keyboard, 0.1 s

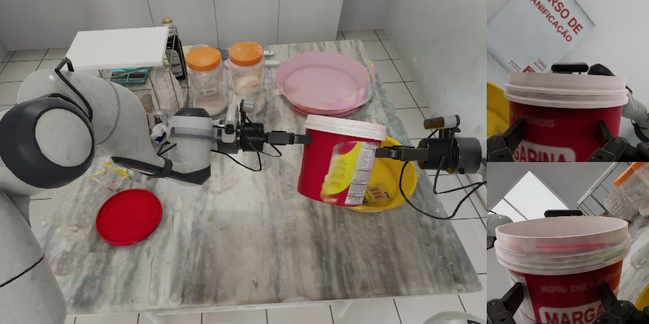R 288 622 527, -99 7 14, 15 72 67, 88. L 141 612 566, 99 -3 -12, -10 -72 -68, 84. Camera 861, -3 78 63, 100 4 0

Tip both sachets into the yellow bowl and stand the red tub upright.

R> a11 r3 i3 q1 L> a11 r3 s1 i3 x1
